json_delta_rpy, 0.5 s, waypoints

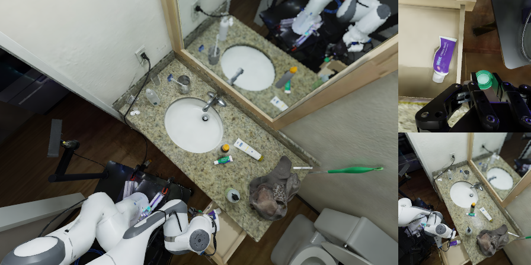R 374 107 47, 0 0 -100, -95 32 0, 29. Camera 293 329 1001, -8 22 -97, 94 34 0

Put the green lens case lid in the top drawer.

{"arm": {"position": {"x": 28.6, "y": -65.6, "z": -23.5}, "rotation": {"roll": -0.3, "pitch": -0.2, "yaw": -3.6}, "grip": 0.00}}
